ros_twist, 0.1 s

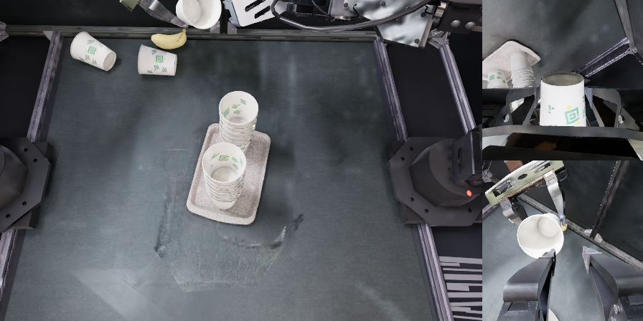R 227 -23 320, 67 53 -52, 63 -78 1, 29. L 277 60 230, -29 -71 -64, 72 -60 34, 56. Camera -244 0 711, 40 -5 -92, -2 -100 5

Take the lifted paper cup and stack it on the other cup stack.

right_twist: {linear: {x: 0.004, y: 0.000, z: 0.002}, angular: {x: 0.00, y: 0.00, z: 0.00}}
right_gripper: {position: 0.029}
left_twist: {linear: {x: -0.002, y: -0.017, z: 0.018}, angular: {x: -0.04, y: 0.02, z: 0.11}}
left_gripper: {position: 0.046}
